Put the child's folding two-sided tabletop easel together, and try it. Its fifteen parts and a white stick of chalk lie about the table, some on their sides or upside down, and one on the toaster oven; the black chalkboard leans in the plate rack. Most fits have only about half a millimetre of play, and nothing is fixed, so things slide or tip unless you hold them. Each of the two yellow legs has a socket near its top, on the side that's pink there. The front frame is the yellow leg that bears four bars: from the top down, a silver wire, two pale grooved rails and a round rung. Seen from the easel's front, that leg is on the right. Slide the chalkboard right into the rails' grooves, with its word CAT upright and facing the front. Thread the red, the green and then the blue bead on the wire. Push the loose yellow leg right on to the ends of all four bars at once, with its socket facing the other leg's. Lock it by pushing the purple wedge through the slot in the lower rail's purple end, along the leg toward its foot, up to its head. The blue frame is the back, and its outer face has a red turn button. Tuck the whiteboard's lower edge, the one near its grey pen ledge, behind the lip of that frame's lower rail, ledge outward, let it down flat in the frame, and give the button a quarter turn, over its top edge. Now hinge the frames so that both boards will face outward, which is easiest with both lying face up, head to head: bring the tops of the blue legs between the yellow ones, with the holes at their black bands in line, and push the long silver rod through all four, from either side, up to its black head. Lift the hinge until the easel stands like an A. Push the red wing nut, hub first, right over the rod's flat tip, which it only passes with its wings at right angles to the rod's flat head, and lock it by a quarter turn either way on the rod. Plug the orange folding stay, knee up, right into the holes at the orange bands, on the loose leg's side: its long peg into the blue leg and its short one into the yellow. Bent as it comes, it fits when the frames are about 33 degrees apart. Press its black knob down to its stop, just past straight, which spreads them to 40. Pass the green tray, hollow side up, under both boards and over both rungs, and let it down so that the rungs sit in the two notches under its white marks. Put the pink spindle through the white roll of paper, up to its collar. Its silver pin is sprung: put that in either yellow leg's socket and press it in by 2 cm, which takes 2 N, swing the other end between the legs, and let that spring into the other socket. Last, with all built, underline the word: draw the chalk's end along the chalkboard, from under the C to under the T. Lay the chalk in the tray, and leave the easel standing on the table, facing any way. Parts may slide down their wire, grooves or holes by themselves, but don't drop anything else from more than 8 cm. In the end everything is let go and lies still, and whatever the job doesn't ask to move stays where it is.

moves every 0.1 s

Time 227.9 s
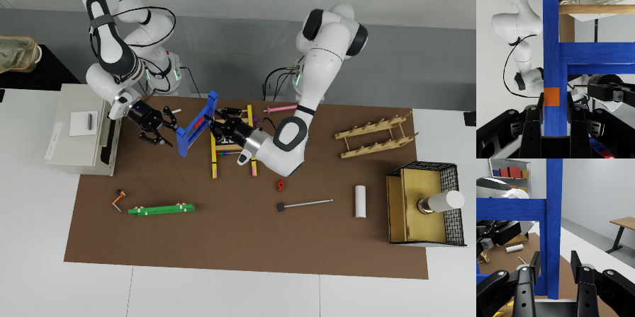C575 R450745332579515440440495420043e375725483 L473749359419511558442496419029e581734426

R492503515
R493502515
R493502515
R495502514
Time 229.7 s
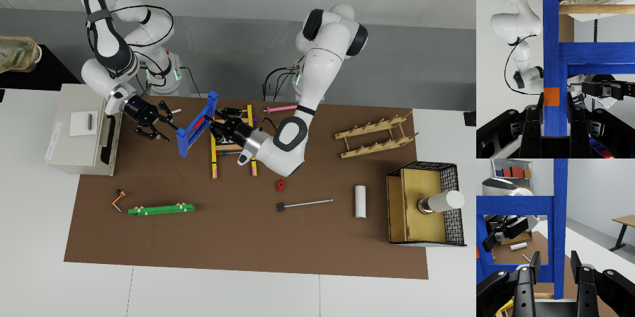C575 R446746337580516442442497419043e373727488 L473749358419512557442496419029e581734426

R483509506511509503500 L509524484488499496490
R483508507511510503500 L510524484488499496490
R480509508511512502500 L511526479486500496490
R478511509512513502500 L511530476483501495490
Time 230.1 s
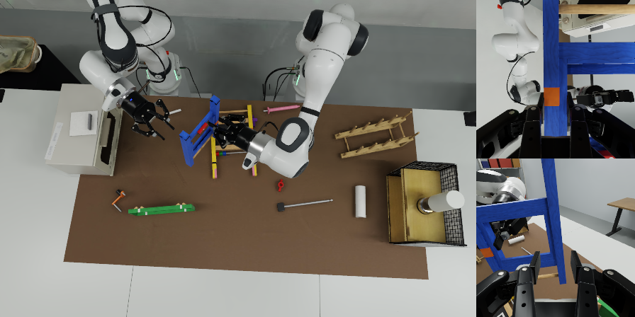C575 R442748339574526438435504424043e376727493 L477757354419523553443490418029e581734426

R478511509512512502500 L510530475483501496490
R476511510513513503500 L510533473482502495490
R475511510513514503500 L510536471481503495490
R478510509512512502500 L509533473483503495490
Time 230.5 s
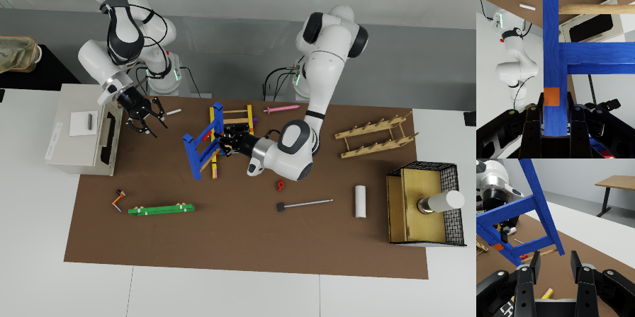C575 R436751341566536434427511433043e380728499 L481765348420536549443482420029e581734424

R478511510513512502500 L509534472483503495490
R477511511514512502500 L510536471482504494490
R479510510513511501500 L509533473483504494490
R479509511513511501500 L510534472483505494490
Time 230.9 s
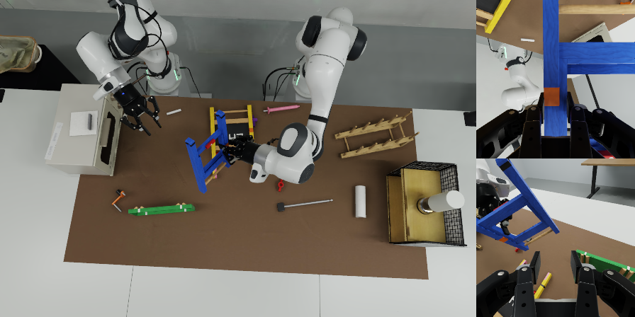C575 R429755344557548433419517444043e387729504 L484776340424550542440473424029e580736422

R478510511513512502500 L511535471483505493490
R480509510512511502500 L510534473484505494490
R479508511512511502500 L510535472484506493490
R479508511513512502500 L511537471483506492490
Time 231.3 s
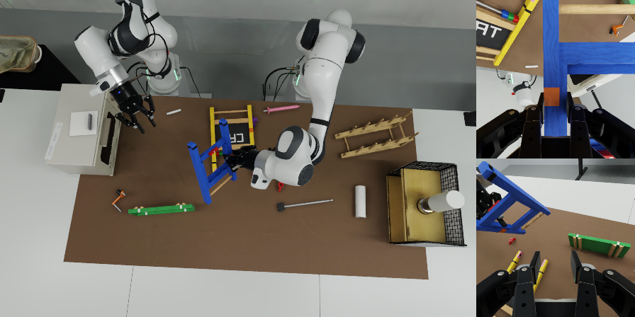C575 R422759347547559434413522456043e394730508 L488785333430562535436466431029e579737420

R480507510512511502500 L510535472484506493490
R480505509512511502500 L510536472484507492490
R480504508513512502500 L512538471484507491490
R482501506512511501500 L510534474486507492490
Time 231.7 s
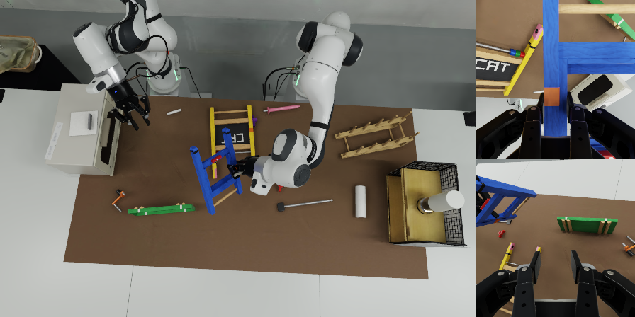C575 R414765352536571439407524473043e401730509 L493797324439575525429462441029e577739418

R482501506512511502500 L511535473486507492490
R481502506513511502500 L512537472485508491490
R483501504512510502500 L511534474486507491490
R483501503512510502500 L511536474486508490490
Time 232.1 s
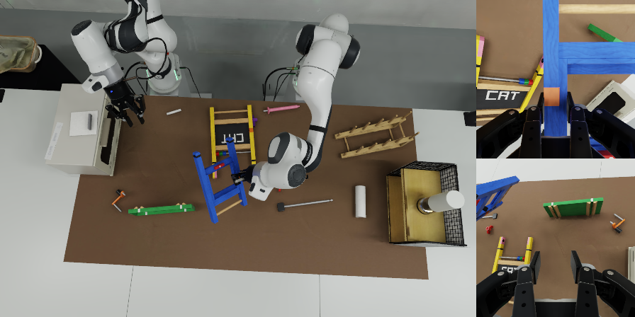C575 R408768356527580446404524487043e405730509 L497806317448584516422461450029e575741417

R482502503513511502500 L512538473486508489490
R483502501512510501500 L512537475488508490490
R482502501512510501500 L513539474488508490490
R482503501513510501500 L514541473488508489490
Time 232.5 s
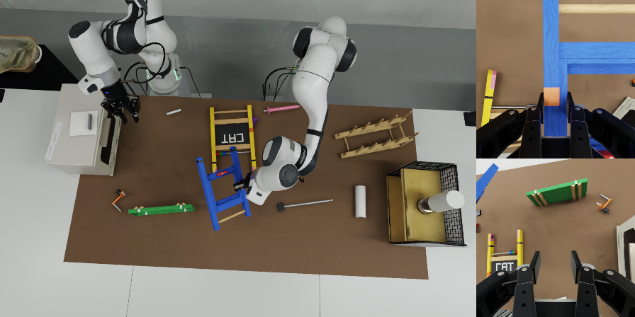C575 R401771359519587455403522502043e409729506 L500816309458590507416464460029e573743415

R484502500512509502500 L513539475488508489490
R483502500513510502500 L513540475488508488490
R483502501513511502500 L514541475488509487490
R484501500512510501500 L514539478490508488490
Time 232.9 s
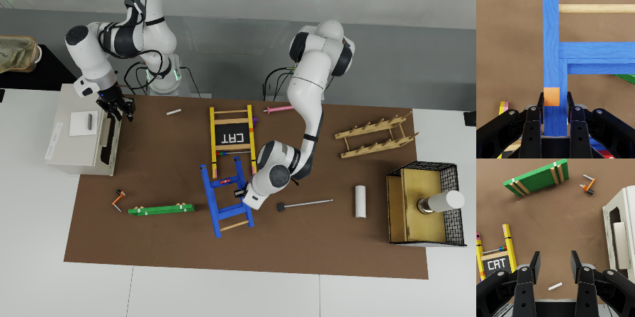C575 R395774363511593466403518517043e411728502 L504826301470595497409470470029e570746413

R484502500513510501500 L515540477490509487490
R483503500514510502500 L517542475490509486490
R485502498512509501500 L515539477491508487490
R485502498512509501500 L515540476491508487490
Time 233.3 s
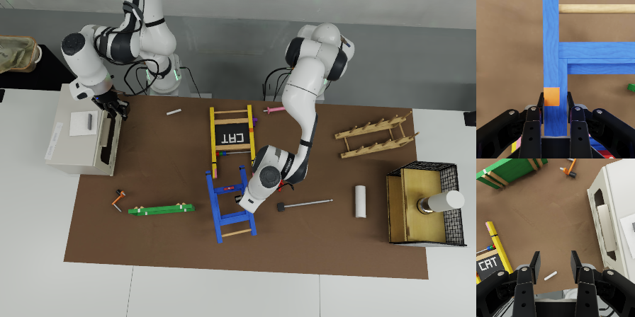C575 R388778366505597478406512531043e411726496 L508836294482598488404480479029e567750410

R484503499513509501500 L516541475491509486490
R485502499512509501500 L515539476492508486490
R485502498512509501500 L514540477492508486490
R487502497512508501500 L512538478493507487490
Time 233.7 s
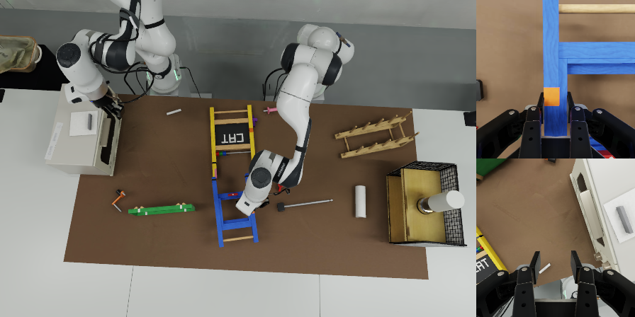C575 R382780369501600491409504542043e411724490 L513846288494598479401491487029e563754408

R488502496511507501500 L511535480494506489490
R493500494508505500500 L509528484496505491490
R498497492504502499500 L507525490498503494490
R502495491 L506522495499502496490
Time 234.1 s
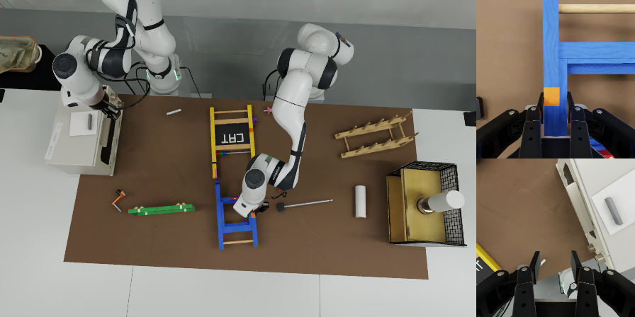C575 R378782371499600500412499548043e409723485 L514853285500597474400498492029e561758406

R504494491 L505521498
R505494491 L505520500
R505494491 L505518501
R505495492 L506517504
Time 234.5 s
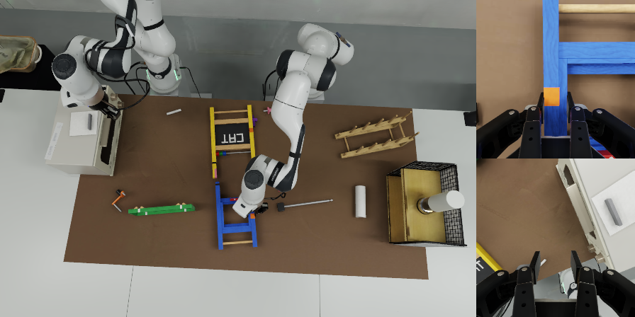C575 R379781370499600500412499548043e409723484 L514856284500596473400498493029e560759405

R504497494 L506517506
R503499496 L506517508
R502500498 L507517508
R502501499 L507514507
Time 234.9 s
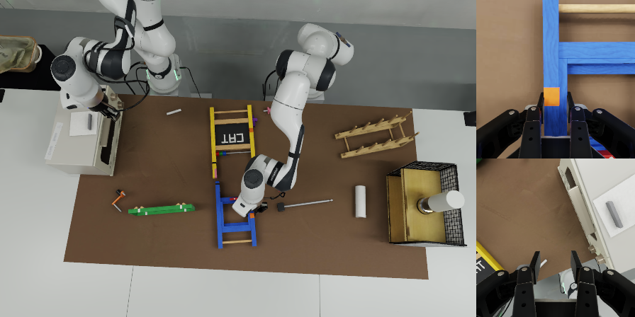C575 R379781368499600500412499548043e408722483 L513858285500596473400498493029e560759406

R503500500 L508512505
R503500501 L508510504
R502500501 L508509504
L507509504
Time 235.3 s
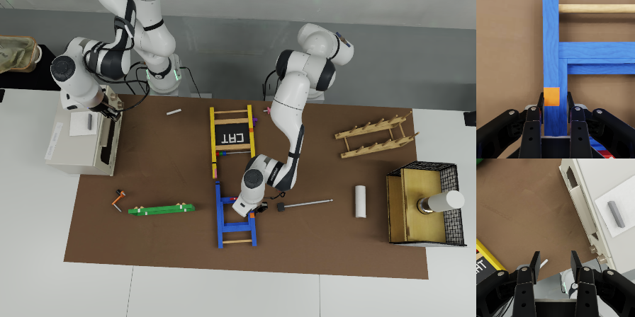C575 R379781368500600500412500548043e408722483 L513858285500596473400498493029e560759406

L507509504
L506507504
L504505502
L502502501
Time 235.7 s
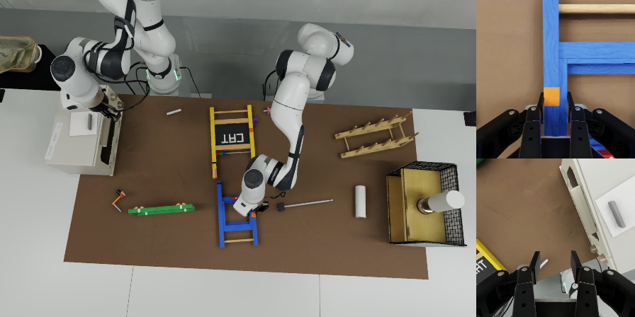C575 R379781368500600500412500548043e408722483 L515860286502597474400500493029e560759406

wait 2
L501501504
L500501507
L500501510
L500501513
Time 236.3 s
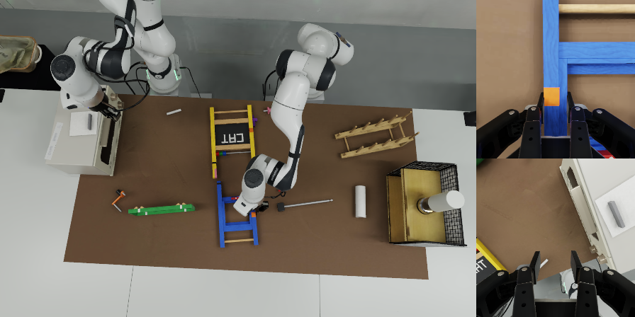C575 R379780368500600500412500547043e409722483 L515861286502596474400500493029e560759406

L500501515
L500501516
L500500516
L500500516
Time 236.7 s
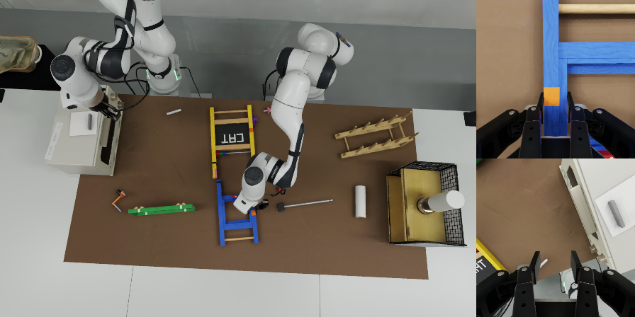C575 R379781368500600500412500547043e409722483 L515861288501596473400499492029e560757407

L500500516
L500500516
L499500521
L499500525
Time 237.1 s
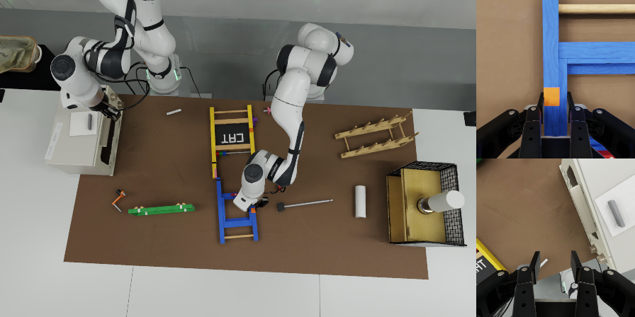C575 R379781369500600500412500547043e409722483 L514861291501596473400499492029e560755409

L499500529
L499499532
L500499534
L500499534
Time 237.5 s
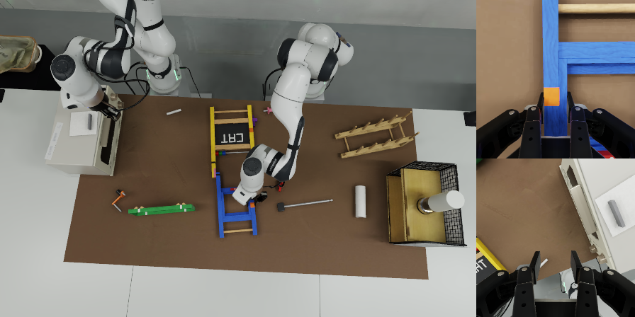C575 R379781369500600500412500547043e409722483 L514861298502596473400500492029e560751412

L501499533
L501499531
L501499526
L502499523
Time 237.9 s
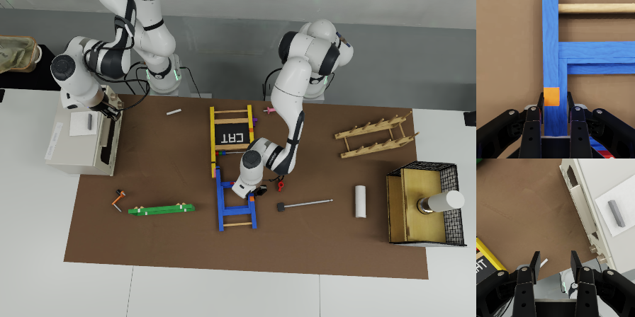C575 R379781369500600500412500547043e409722483 L513861304502596474400500493029e561748416

L502499520
L502499516
L501499515
L501499515
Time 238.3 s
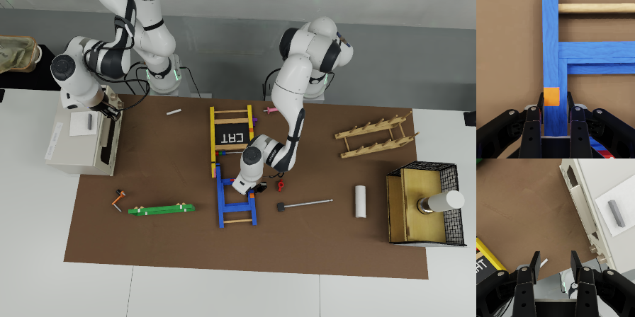C575 R379781369500600500412500547043e409722483 L513861307502597474400500493029e562746417

L500499513
L500499511
L501499508
L501499507
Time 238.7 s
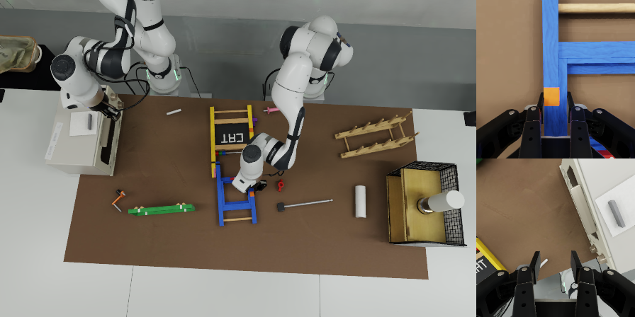C575 R379781369500600500412500547043e409722483 L513861309502597474400500493029e562745418

L501499506
L501500505
L500501505
L500502503
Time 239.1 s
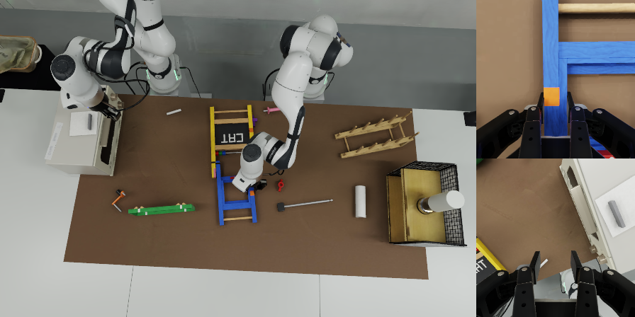C575 R379781368500600500412500547043e409722483 L513861310502597474400500492029e562744419

L500504502
L500504501
L500504501
L500504501
L500504501
L500504501
L500504501
L500504501
L500504501
L500504501
L500503501
L500503501
L500503501
L500503501
L500502501
L500500501
L500499500
L499498500
L497499501500502500490
L495500501501504500490
L495501501501504500490
L495502501501504500490
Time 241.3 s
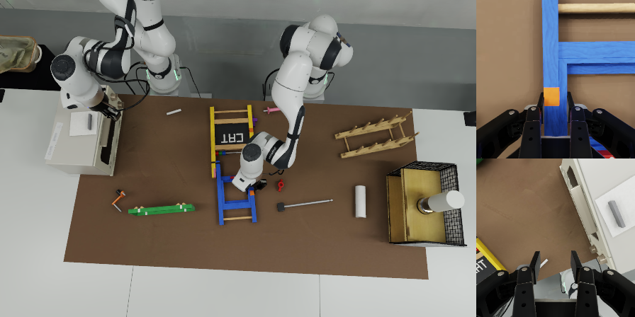C575 R379781368500600500412500547043e409722483 L513861310502596474400500493029e562744419

L496502501501503500490
L496503501501503500490
L496503501
L496503501
L496503501
L496503501
L496503501
L497503501
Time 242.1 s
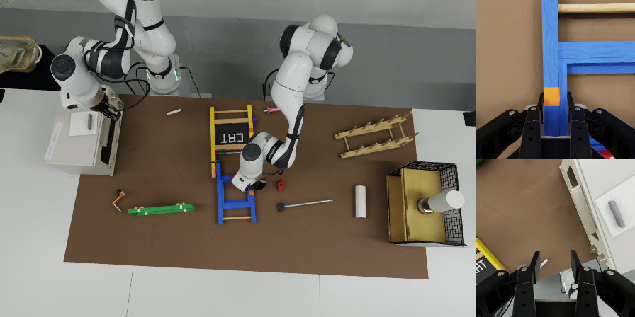C575 R379781368500600500412500547043e409722483 L513861310501596474400500495029e562744419

L497503501
L498503500
L498503500
L498503500
L498503500
L498503500
L498503500
L498503500
L498503500
L498503500
L499502500
L499500500
hold
L498499500
L498500500
L498501500
L498502500
L498503500
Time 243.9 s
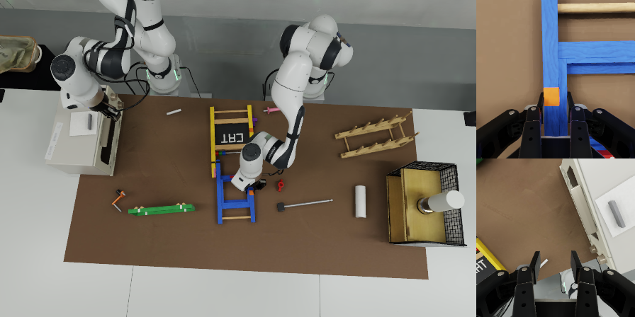C575 R379781368500600500412500547043e409722483 L513861310501596474400500496029e562744419

L498503500
L498503500
L498503500
L498503500
L498503500
L498503500
L498503500
L498503500
L498503500
L498503500
L498503500
L498503500
L498503500
L499502500
L499500500
hold
L498499500
L498500500
L498501500
L498502500
L498503500
L498503500
L498503500
L498503500
L498503500
L498503500
L498503500
L498503500
L498503500
L498503500
L498503500
L498503500
L498503500
L498503500
L499501500
L499500500500500500490
hold
L499499500
L499500500
L499501500
L499502500
L499503500
L499503500
L499503500
L499503500
L499503500
L499503500
L499503500
L499503500
L499503500
L499503500
L499503500
L499503500
L499503500
L499503500
L499501500
L500500500
L499500500
L499499500
L499500500
L499501500
L499502500
L499503500
L499503500
L499503500
L499503500
L499503500
L499503500
L499503500
L499503500
L499503500
L499503500
L499503500
L499503500
L499503500
L499503500
L499501500
L500500500
L499500500
L499499500
L499500500
L499501500
L499502500
L499503500
L499503500
L499503500
L499503500
L499503500
L499503500
L499503500
L499503500
L499503500
L499503500
L499503500
L499503500
L499503500
L499503500
L499501500
L500500500
L499500500
L499499500
L499500500
L499501500
L499502500
L499503500
L499503500
L499503500
L499503500
L499503500
L499503500
L499503500
L499503500
L499503500
L499503500
L499503500
L499503500
L499503500
L499503500
L499502500
L500500500
L500500500501500500514
L500500500501500500514
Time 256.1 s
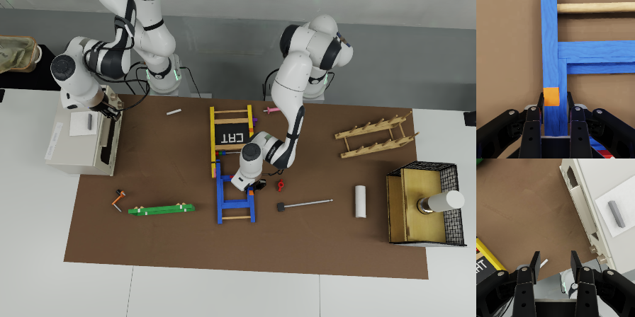C575 R379781368500600500412500547043e409722483 L513861310501596474400500497029e562744419

L500500500501500500514
L500499499500499501508
L501497497
L501497497
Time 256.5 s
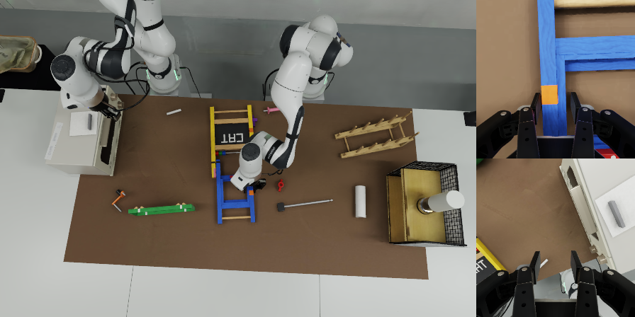C575 R379781368500600500412500547043e409722483 L512862311501597474400500498042e562745419

L501497497
L501497497
L501497497
L501497497
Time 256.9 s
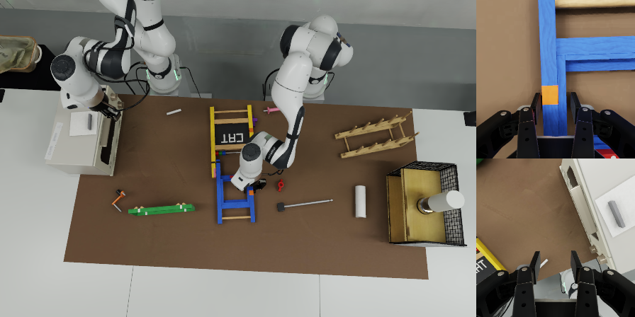C575 R379781368500600500412500547043e409722483 L512862311501597474400500497042e562744419

L501497497
L500497498
L499497499
L498497499
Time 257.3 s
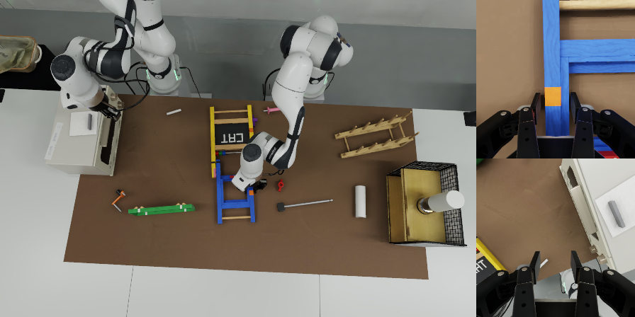C575 R379781368500600500412500547043e409722483 L513862311501597474400500496042e562744419

L498497499
L498497499
L498497500
L499498500
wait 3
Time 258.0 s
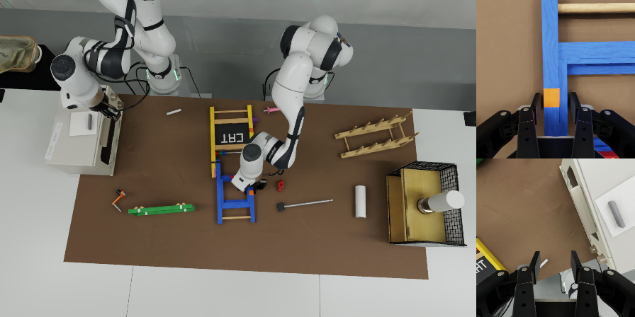C575 R379781368500600500412500547043e408722483 L513861310501597474400500496042e562744419

R486500501504494500482 L499487504
R472500503508489499482 L500476507
R460500504511482497483 L500465511
R453500503513479495500 L503460515
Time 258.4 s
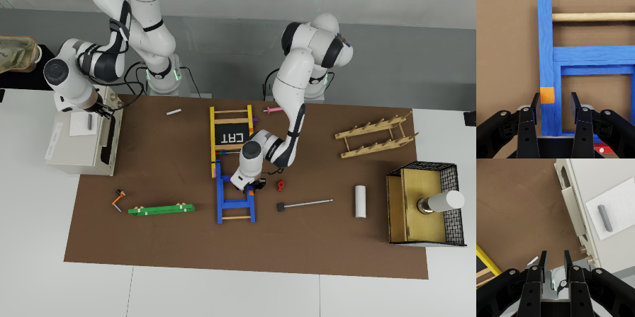C575 R374781369499600505409497541025e407722480 L511857310499596472400498497042e563743420

R452500502515477495500 L513460521503500498500
R453499502515476495500 L522461525504500498500
R459503501514477495500 L535469528504500498500
R464507501512479495500 L544475529504500498500
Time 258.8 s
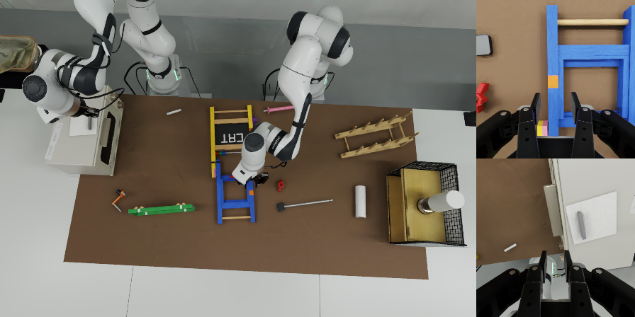C575 R360782371499598519402496520025e400721469 L513844314499596473400498496042e567737426

R467510502511481495500 L551480529505501498500
R477507502507487496500 L542488524504502498500
R480515503506489497500 L541488524504502498500
R480524504505489497500 L541488526505502498500
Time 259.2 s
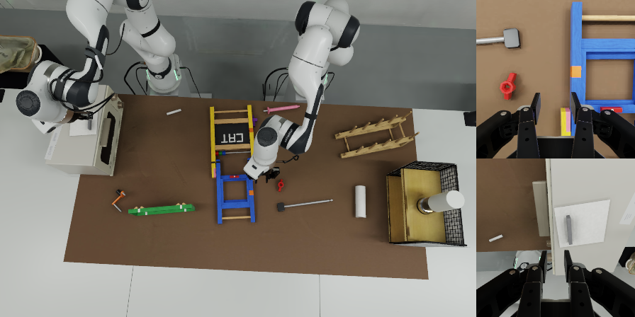C575 R351787370498596528400497505025e395722461 L525838319500597475400499495042e575731433

R478533505506488497500 L545485528505502499500
R482528505504491497500 L537488523504502499500
R484528504503492497500 L538486525504502499500
R486526504501493497500 L539486527505502500500
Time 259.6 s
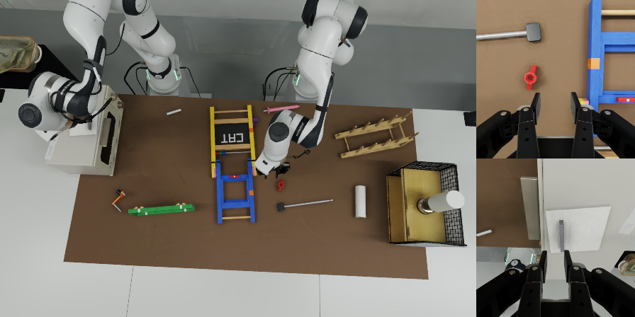C575 R347794371498594534400498499025e393722457 L534834322501597477400499495042e579728438

R487527505501493498500 L543485529505502500500
R490520505500494498500 L535488524505502500500
R493513505499495498500 L536487525505502500500
R495506505499496498500 L537486526505502500500
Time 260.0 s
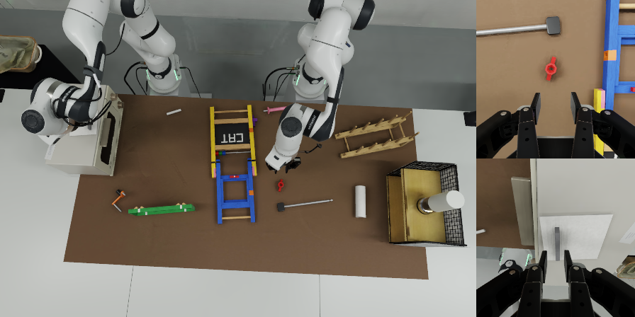C575 R345800371497593536400499495025e392723455 L545829328501598480400500495042e585725445

R496503505498497499500 L541485528505502500500
R496502505498497499500 L533489524504502501500
R496502505498497499500 L534488525504502501500
R497501505 L536487526505502501500
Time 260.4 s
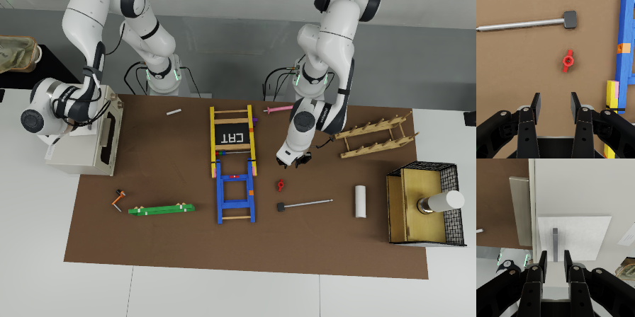C575 R344801371497594535400500493025e392723455 L555825332501598482400500495042e590724452

R499500505 L541485528505502501500
R501499503 L532488523504502501500
R502499502 L533487524504502501500
R502500500 L534487526505503500500
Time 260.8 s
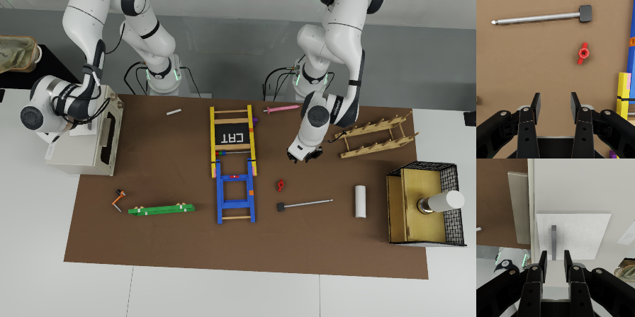C575 R343801372497594534400500492025e393722456 L565820337501599484400500495042e595723458

R502500499 L540486527505503500500
R502501499 L532489522504502500500
R501501498 L534488523504502500500
L536487524504503500500
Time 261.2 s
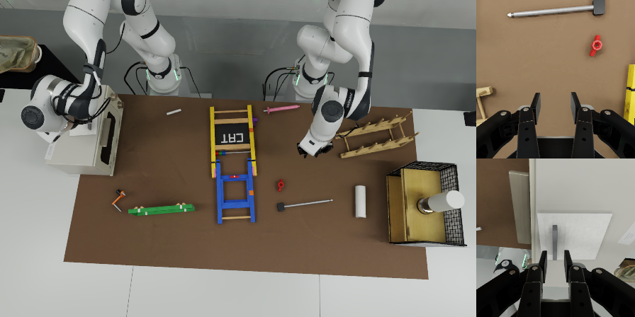C575 R343801372497594534400500492025e393722457 L574816341500599487400499495042e598723464

L541485526504503499500
L534489522504503499500
L535488523504502499500
L537488524504503499500
